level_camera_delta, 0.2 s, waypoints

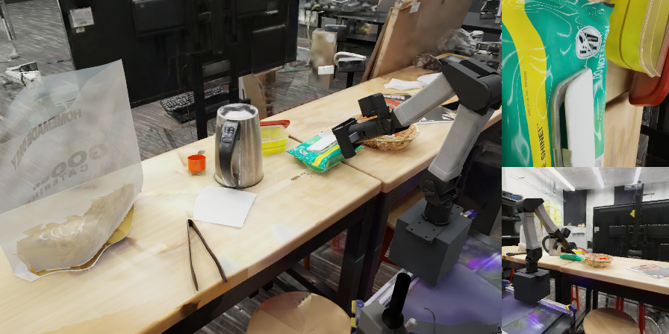R 287 601 1176, -62 55 56, -41 -83 38, 42. Camera 679, 0 52 85, 100 0 0

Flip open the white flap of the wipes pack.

R494499511498503498501
